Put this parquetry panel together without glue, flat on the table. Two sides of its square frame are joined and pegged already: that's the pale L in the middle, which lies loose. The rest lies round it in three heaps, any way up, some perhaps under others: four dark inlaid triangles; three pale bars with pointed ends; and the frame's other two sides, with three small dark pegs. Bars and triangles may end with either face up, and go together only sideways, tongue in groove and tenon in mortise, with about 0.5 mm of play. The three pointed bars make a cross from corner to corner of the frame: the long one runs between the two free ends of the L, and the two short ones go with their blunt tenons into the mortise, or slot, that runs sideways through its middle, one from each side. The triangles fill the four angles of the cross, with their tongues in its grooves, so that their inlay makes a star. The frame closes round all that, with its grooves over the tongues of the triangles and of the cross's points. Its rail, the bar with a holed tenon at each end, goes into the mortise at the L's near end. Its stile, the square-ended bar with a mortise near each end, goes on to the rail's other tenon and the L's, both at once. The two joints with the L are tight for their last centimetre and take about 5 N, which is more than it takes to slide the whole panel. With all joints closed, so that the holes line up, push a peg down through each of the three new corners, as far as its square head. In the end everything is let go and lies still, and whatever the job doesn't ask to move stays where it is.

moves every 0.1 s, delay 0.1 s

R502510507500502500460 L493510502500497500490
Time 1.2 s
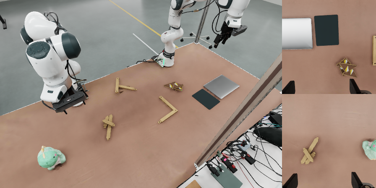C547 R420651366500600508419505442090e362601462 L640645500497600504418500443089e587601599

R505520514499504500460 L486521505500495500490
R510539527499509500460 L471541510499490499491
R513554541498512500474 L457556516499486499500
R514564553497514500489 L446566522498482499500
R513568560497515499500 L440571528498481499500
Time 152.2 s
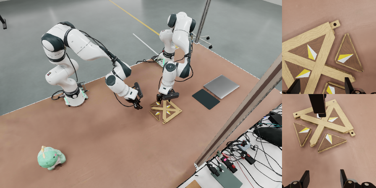C547 R501728432548587512522501402056e383605463 L551741450499600497402499481075e581623556

R508499532498522505500 L522496529494522499500
R508499535498521505500 L532492538490530499500
R508499538499520505500 L525490529492521499500
R506499530499516503500 L517490521495513499500
R505498531500517503500 L522486526491518501500
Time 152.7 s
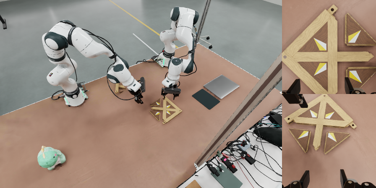C547 R504729446542591500497501400056e384605467 L561742460498599488401499513075e586615567

R504498531499519503500 L516486519492517502500
R504500542500523505500 L523484526489522504500
R503499542500522505500 L525485526490519504500
R502498554501527507500 L524482526489519506500
R503497540501521505500 L526481527488519506500
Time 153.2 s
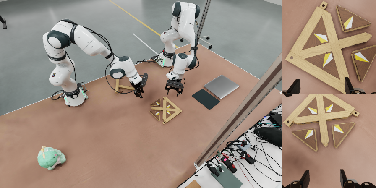C547 R504730462533594491470501405056e385605471 L568739467488597477409498542075e588609577

R501497551501527506500 L525480524489518506500
R503498534500520504500 L525480523489517505500
R505499519499513502500 L520482518490514504500
R500501532501518503500 L519481516490514505500
R500503522500515503500 L513481513491512506500
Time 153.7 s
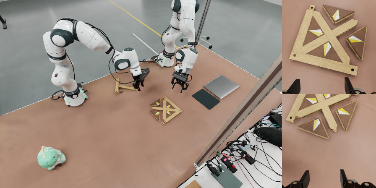C547 R501729477524596487447501415056e385605476 L578736476474591469423499563075e588604587

R494504545502523505500 L516477516490516509500
R498503537501517503500 L512477511491513508500
R489504552503523504500 L511476508491512508500
R480505563505529505500 L508476506492511508500
R468505574507534506500 L502479501494507507500
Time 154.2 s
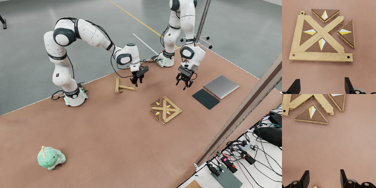C547 R495731492513598485426500433056e385606479 L585733483460586468437500578075e585602592

R461505581508535506500 L499481496495503506500
R456504580509535505500 L496482492496500505500
R453503577509535504500 L493483490497499504500
R455502568509533503500 L494483490497499504500
R456500560508530502500 L494483490497499504500
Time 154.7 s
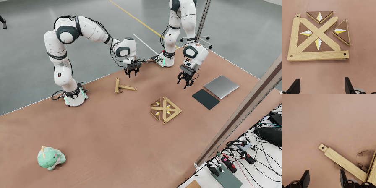C547 R478733523501600494404499471056e384605484 L586732485457585468440499580075e584602593

R464498544506524501500 L495484490497499503500
R473496531505518500500 L497489492
R485495517503512499500 L498494495
R493496508502507498500 L499499498
R498496504502504498500
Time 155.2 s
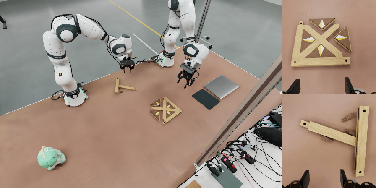C547 R469734535498600498400498491056e381605486 L584727482455583466439500579075e582602594

R499497504502503498500 L500502500
R500497504502503498500 L499502500
R500496504502503498500 L499502500
R499497503 L499502500
R498497502 L500502500
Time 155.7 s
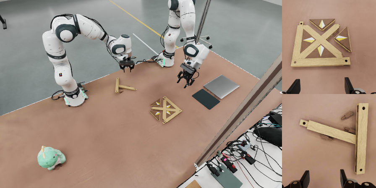C547 R469734536499600500400499494056e380604486 L584727482455583466439500579075e582602594

R499498501 L500502500
L500502500
L500502500
L500502500
L500502500
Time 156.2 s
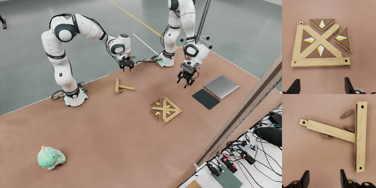C547 R468733536500600500400500495056e379604485 L584727482455583466439500579075e582602594

hold
hold
hold
hold
hold
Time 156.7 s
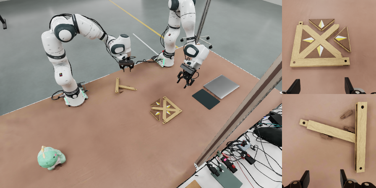C547 R468733536500600500400500495056e379604486 L584728482455582466439499580075e583602594

hold
R490508499497499498500
R480515498495500496500
R469522497492500493500
R462525494490499491500
R463520493491499492500
R462518492491499491500
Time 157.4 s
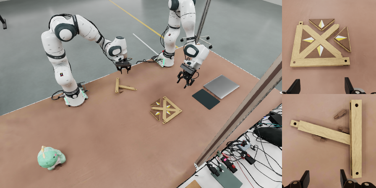C547 R459742536505600493400505495056e378604487 L584728482455583466439500579075e583602594

R463517490490499491500
R467514491491498491500
R466517492491498491500
R466519492491498491500
R471517493492498492500
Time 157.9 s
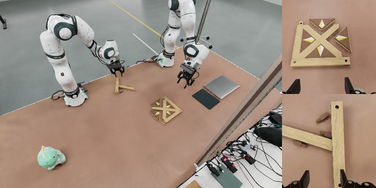C547 R445750534514597481401513494056e375603488 L585728482455583466439500579075e583602594

R482520493495498494500
R494523493497498495500
R502519494498498497500
R504517495
R507513496
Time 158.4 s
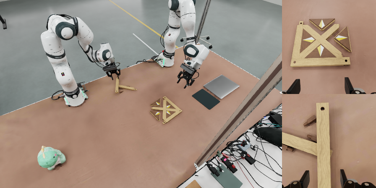C547 R439757532518596477402517493056e376604489 L585728482455583466439500579075e583602594

R508510497
R509508498
R510508498
R510508499
R510510498
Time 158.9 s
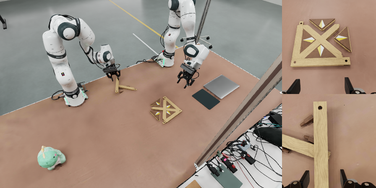C547 R439759531518596477402517493056e379605491 L585728482455583466439500579075e583602594

R511512498
R511514498
R510515499
R509514500
R508511502
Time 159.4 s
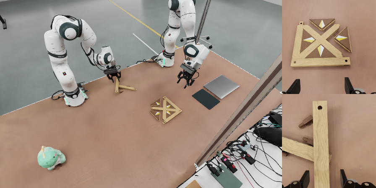C547 R440763530518596478402517493056e380606493 L585728482455583466439500579075e583602594

R509510501
R509511500
R510512499
R509510499
R508507500
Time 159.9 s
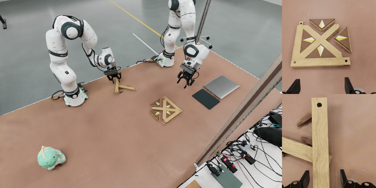C547 R440766530518596478402517493056e381607496 L584728482455583466439500579075e583602594

R507505501
R507503501
R507503501
R507503501
R506503500
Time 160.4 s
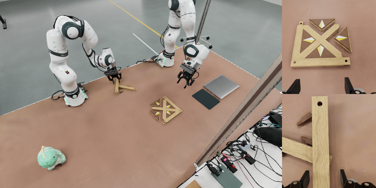C547 R441766530519596478402517492056e382608497 L584728482455583466439500579075e583602594

R504503500
R503502500
hold
hold
hold
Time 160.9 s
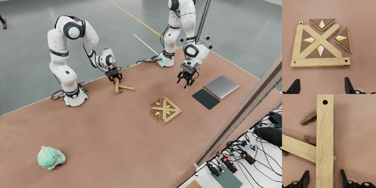C547 R443767530520595477402518489056e383609498 L584728482455583466439500579075e583602594

hold
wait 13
R499498499501502500460
R499498499501502500460
R499499499501502500460
R498499499500501500460
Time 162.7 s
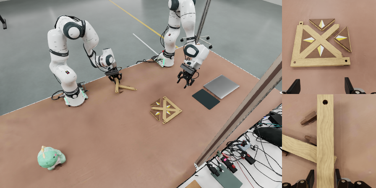C547 R443767530520595477402518491029e383609498 L584728482455583466439500580075e583602594

R498500499500501500472
R498500499500501500472e494499505
R498487499500501500472e486494495
R498475501
R500456500501497501490
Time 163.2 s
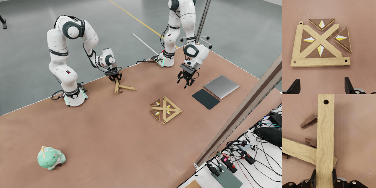C547 R443765529520595477402520495029e380607496 L584728482455583466439500580075e583602594

R502440494500494502490
R514438476502489505490
R523443460503482508490
R536462442504476511490
R545480430505473512490
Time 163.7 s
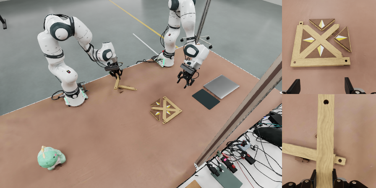C547 R450746522518597482402519503029e372602482 L584728482455583466439500580075e583602594

R550494427504471512490
R554501429504470510490
R558503432502469508490
R564503433501468507490
R569505432498468505490
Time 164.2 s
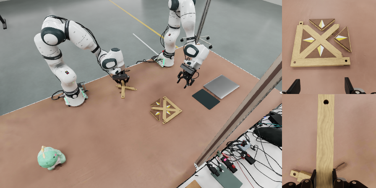C547 R465743494508600496401508490029e373602474 L584728482455583466439500580075e583602594

R571506429496468505490
R571508427494468505490
R570509427493468505490
R570509427492467504490e564530516
R570510429492467503490e564533508
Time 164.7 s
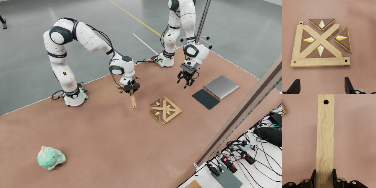C547 R486742465506600495404505473029e387607479 L584728482455583466439500580075e583602594

R569511431493467503490
R568511432494467503490
R565523437494468502490
R562535442494469501490
R549554459495472502490
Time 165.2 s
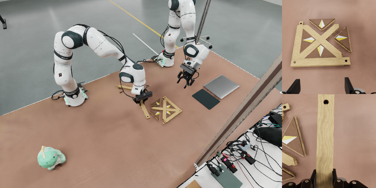C547 R506742438509599489409504458029e404616478 L584728482455583466439500579075e583602594

R538567473496475502490
R528565488497477503490
R521556497498478503490
R517537501499479502490
R515521502499479501490
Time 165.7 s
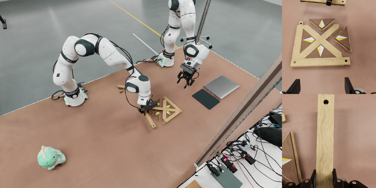C547 R513761431508599486411501454029e416627476 L584728482455583466439500579075e583602594

R513511501500480501490
R511508501500480501490
R509508501500480502490
R508509501500480502490
R507510500500481502490
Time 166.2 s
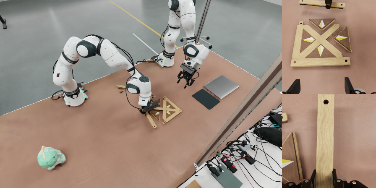C547 R515761432510599487412502452029e418629476 L585728482455583466439500579075e583602594

R505509499499482502490
R503508499498483502490
R502504499498485502490
R502501500498487502490
R501498501499490501490
